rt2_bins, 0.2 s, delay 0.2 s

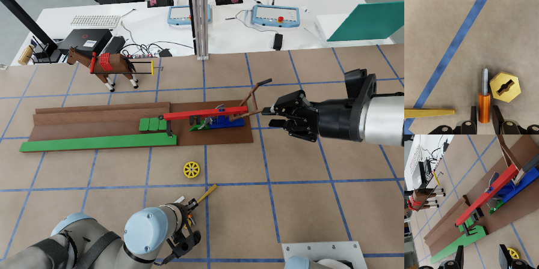R 428 -171 321, 44 62 -65, -35 -55 -76, 43. L 217 76 17, 9 -14 -99, -54 83 -16, 22. Camera 219 -14 696, 41 3 -91, -2 -100 -5

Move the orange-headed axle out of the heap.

0 128 128 128 128 128 128 130 128 128 128 128 128 128 255
